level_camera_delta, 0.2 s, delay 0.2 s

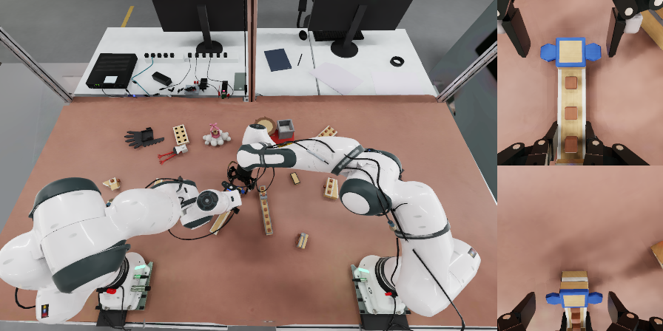R -57 1013 371, -25 86 -44, 87 0 -50, 83. L -100 1031 291, 13 96 23, 86 0 -50, 32. Camera 1046, -1 90 44, 100 1 0

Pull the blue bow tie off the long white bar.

R503502499501499500501 L498501499500500500468
